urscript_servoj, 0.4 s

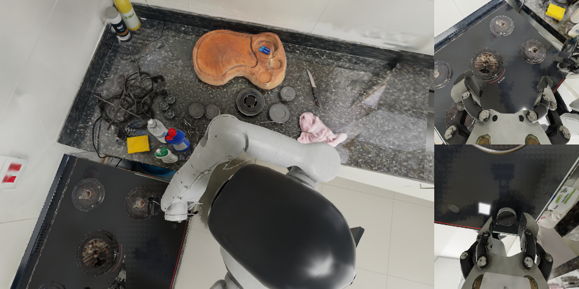R joints -154 108 143 -84 65 40 31, 313 131 -9, 12 9 -99, 58 -81 0, 54. L joints 105 -53 -144 -120 11 -31 -78, 354 447 179, 74 -32 -59, -37 -93 4, 120. Camera 197 -8 1010, 11 -17 -98, -83 -56 0
servoj([-2.6839, 1.8863, 2.4917, -1.4746, 1.1281, 0.7007, 0.5399]) # right
rq_move(141) # right
servoj([1.8251, -0.9217, -2.5054, -2.0896, 0.1967, -0.5406, -1.3564]) # left
rq_move(0) # left

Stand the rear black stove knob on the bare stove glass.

servoj([-2.6249, 1.8686, 2.5262, -1.4980, 1.1364, 0.7081, 0.5787]) # right
rq_move(140) # right
